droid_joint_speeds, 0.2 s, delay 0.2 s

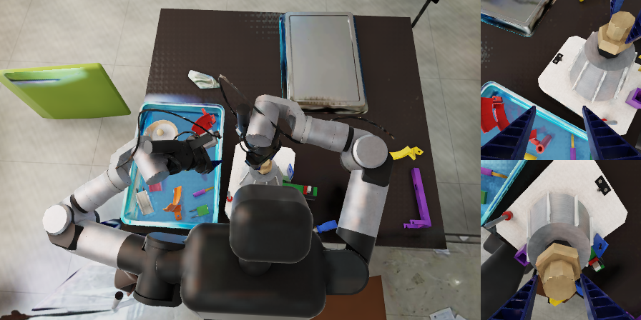R joints -108 -40 71 -92 -104 95 -55, 337 -32 305, 0 -1 -100, 69 -72 0, 51. L joints -30 79 -9 -134 88 60 97, 360 126 320, 38 -60 -70, -88 -46 -9, 57. Camera -47 22 1341, 35 2 -94, 4 -100 -1

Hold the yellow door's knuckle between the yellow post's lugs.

[-0.15, -0.02, -0.09, 0.11, -0.13, 0.16, -0.04, 0.49, 0.06, 0.07, -0.05, -0.04, -0.14, 0.05, -0.34, 0.65]
